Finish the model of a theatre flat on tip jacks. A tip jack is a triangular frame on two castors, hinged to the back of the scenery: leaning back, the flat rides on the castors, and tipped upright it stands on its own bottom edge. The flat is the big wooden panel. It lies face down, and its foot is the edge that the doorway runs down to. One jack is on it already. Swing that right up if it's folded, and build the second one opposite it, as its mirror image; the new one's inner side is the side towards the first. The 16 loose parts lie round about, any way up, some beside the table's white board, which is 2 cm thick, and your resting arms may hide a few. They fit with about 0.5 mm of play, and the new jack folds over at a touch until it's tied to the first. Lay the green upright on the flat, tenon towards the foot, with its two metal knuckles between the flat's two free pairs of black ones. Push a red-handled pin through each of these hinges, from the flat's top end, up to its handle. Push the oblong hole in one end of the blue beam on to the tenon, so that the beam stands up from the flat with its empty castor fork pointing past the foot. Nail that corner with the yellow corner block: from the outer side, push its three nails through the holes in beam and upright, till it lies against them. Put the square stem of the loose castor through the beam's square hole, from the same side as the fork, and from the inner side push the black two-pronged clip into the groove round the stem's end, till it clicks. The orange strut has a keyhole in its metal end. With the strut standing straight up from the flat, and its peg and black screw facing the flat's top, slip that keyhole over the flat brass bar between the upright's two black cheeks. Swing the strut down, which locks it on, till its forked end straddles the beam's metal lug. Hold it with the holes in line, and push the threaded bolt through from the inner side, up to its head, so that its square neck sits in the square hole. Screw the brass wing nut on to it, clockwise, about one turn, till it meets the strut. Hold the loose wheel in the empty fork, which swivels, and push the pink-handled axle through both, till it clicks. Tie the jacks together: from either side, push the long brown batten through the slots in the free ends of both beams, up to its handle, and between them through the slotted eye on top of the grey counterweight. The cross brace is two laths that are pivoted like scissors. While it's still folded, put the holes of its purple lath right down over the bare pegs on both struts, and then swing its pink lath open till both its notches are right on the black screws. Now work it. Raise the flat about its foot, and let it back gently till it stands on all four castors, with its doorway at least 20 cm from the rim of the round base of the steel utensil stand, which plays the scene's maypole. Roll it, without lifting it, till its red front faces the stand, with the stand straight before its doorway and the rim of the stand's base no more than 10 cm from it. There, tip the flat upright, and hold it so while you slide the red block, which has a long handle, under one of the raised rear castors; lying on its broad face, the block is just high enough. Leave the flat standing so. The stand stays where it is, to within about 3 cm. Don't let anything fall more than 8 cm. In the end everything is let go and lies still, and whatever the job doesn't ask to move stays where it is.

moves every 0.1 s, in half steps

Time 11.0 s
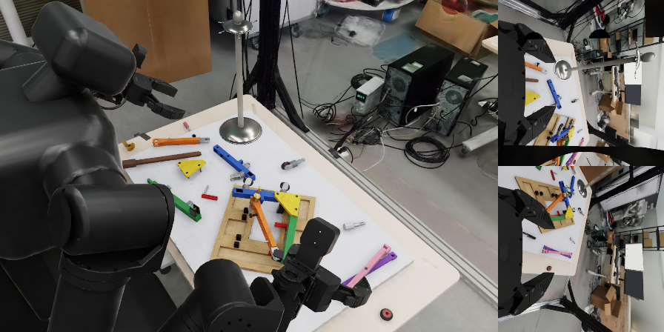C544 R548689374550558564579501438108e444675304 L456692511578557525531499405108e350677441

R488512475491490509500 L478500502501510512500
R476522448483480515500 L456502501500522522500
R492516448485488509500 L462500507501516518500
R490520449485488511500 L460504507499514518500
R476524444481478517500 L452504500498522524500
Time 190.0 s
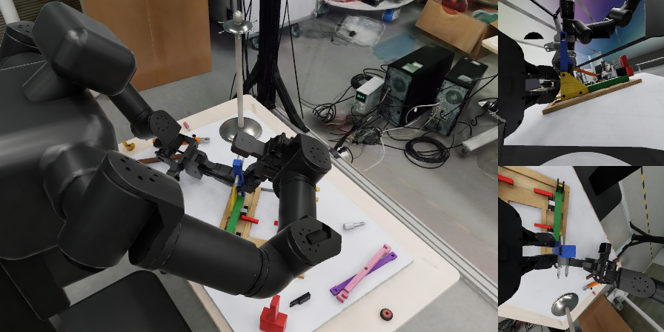C544 R498723461456584532519473595018e514657354 L497728469590506458506596527022e395648503

L500502494
L500502494
L500502494
L500502494
L500502494
L498502494
L500502494
L500502494
L500502494
L500502494
L498502494
R500500500500500500515 L498502494
R500500500500500500515 L500502494
R500500500500500500513 L500502494
R500498500500500500506 L498502494
L498502496
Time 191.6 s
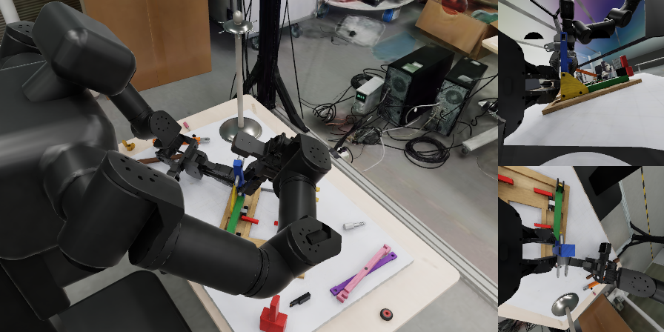C544 R498723461456584532519473595032e515656353 L497728469590506457506596527022e395648503

L498502496
L498502496
L498502496
R521464480 L498502496
R541428461500496498500 L498502496
R553432452500492494528 L498502496
R542456447497486492528
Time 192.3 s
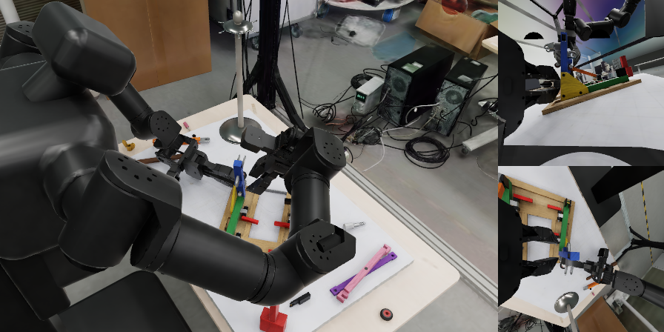C544 R504713452456585528513475596045e519652347 L497728469590506457506596526022e395648503

R536472443495484492521
R524480468500490496508
R523490464500490496500
R528496446496484494500
R539498435493484490500
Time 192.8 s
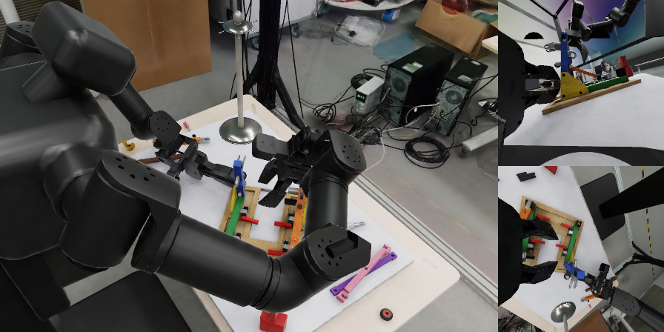C544 R511710439458588520499478597059e522648342 L497728468590506457506596526022e395648503

R525500462496490494500
R521508458496490496500
R524512444496484494500
R533516431493482492500
R523512458496490494500
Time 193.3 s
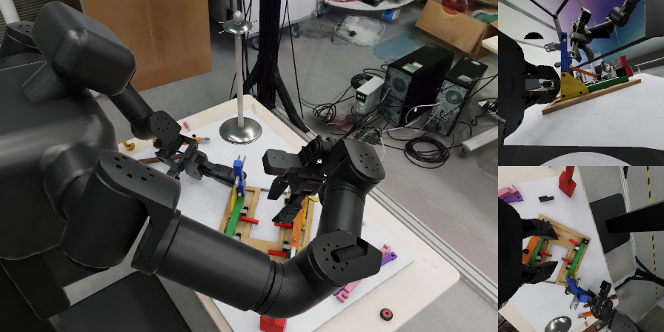C544 R518712426461591511485482597059e523645338 L497728468590506457506596526022e395648503

R523512458496490494500
R526512444493484492500e511476487
R535516431491484493500e513472485
R523510456496490494500
R523510456496488494500
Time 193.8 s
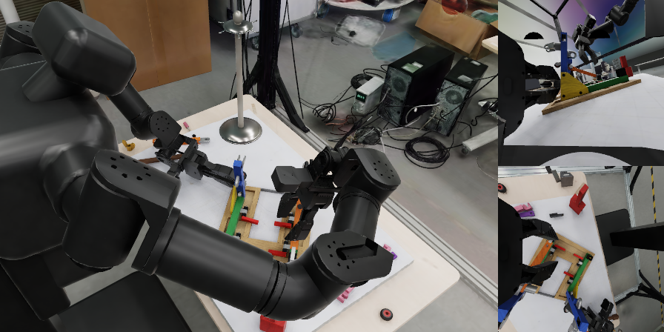C544 R524714414465594503473487595059e525641335 L497728468590506457506596526022e395648503

R526512444494482494500
R535516433491484493500
R523512456496490494500e509476491
R521518458496490494500e510476493
R528524444493484492500
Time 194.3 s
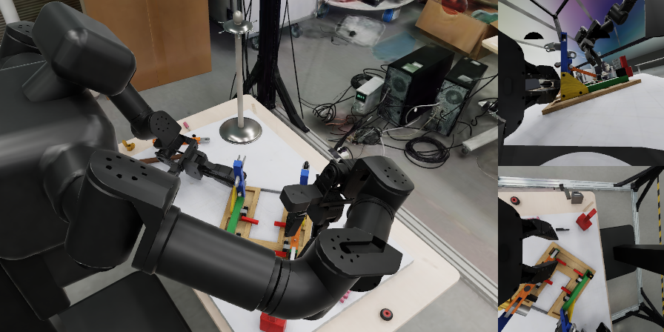C544 R529717403470595496461492592059e527637333 L497728468590506457506596526022e395648503

R529530438493486492500
R519520458496492496500
R512520467496492498500
R512524469496492498500
R510524471496492498500e504490504
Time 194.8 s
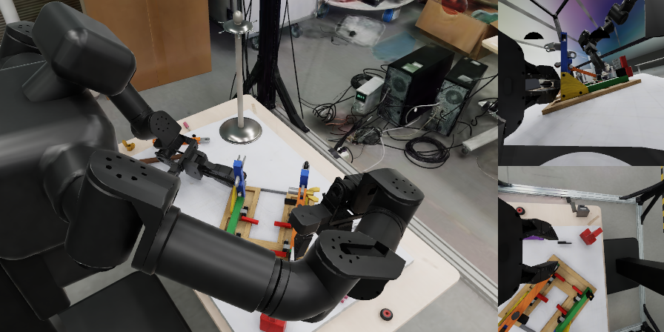C544 R535723392475596490451497587059e527637332 L497728468590506457506596526022e395648503

R506520477496494498500e504488504
R510512479496494496500
R507512485
R503510488
R501510488498498500500
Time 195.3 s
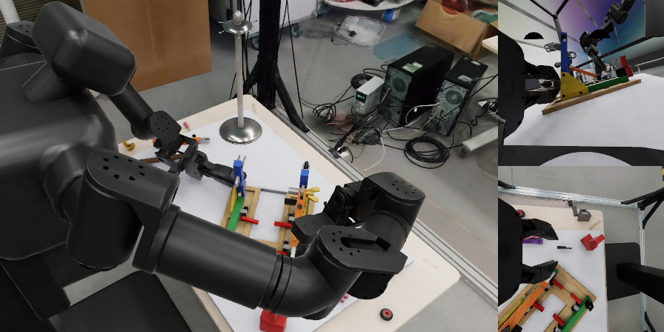C544 R537725388477596487448499586059e527636333 L497728468590506457506596526022e395648503

R503510486498496498500
R503510488
R501508490
R500506494
R500504496
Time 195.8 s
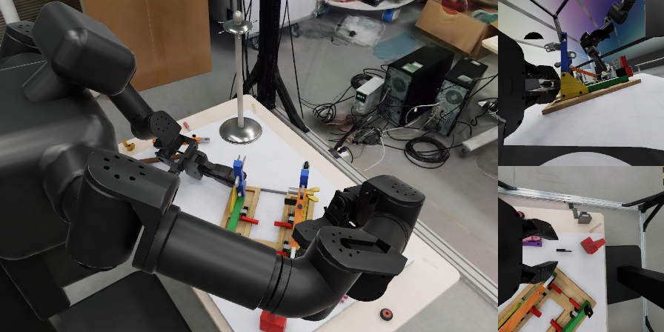C544 R538727386478597486447500585059e527636333 L497728468590506457506596526022e395648503

hold
hold
hold
R496526496500500500484
R494544494500500500484
R490546495500500502488
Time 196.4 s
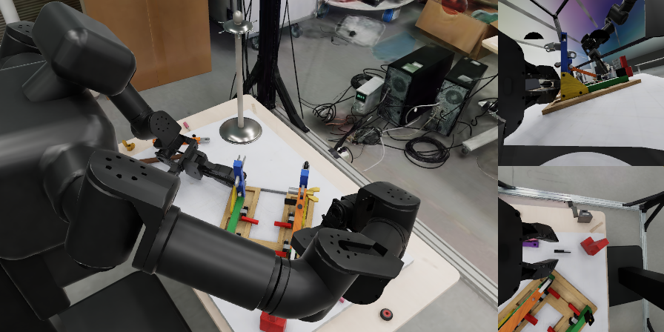C544 R537733384478597486447501585047e526639333 L497728468590506457506596526022e395648503

R494534498502502502495
R496526500
R496522502
R496518502
R496512502
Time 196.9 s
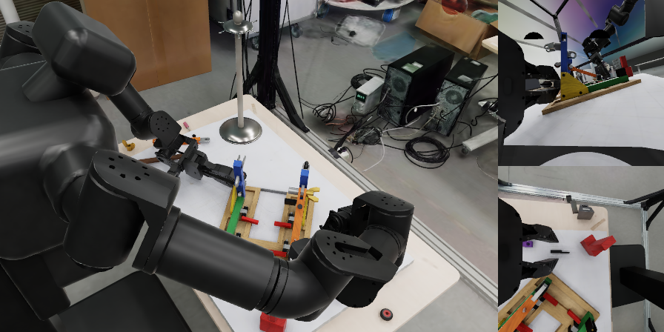C544 R536739384478597486448500585044e525642335 L497728468590506457506596526022e395648503

R496510502
R496512504
R498512504
R498512502
R498508502
